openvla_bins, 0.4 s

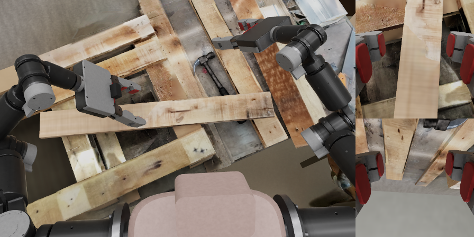R 189 -313 1187, -39 -24 89, -80 56 -20, 106. L -134 -43 1097, 51 19 84, 14 94 -30, 106. Camera 1213, -1 -31 -95

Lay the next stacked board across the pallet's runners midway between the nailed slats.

128 128 128 128 128 128 255 165 134 138 131 131 136 255
